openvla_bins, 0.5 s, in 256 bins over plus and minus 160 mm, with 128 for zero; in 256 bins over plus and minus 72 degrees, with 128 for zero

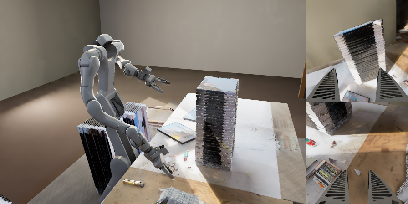R 116 470 1764, 60 71 35, 14 34 -93, 61. L 97 -115 2095, 88 44 -19, -44 56 -70, 119. Camera 1095, 0 -94 -34

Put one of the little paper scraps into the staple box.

139 134 131 128 128 127 0 128 128 128 128 128 128 252
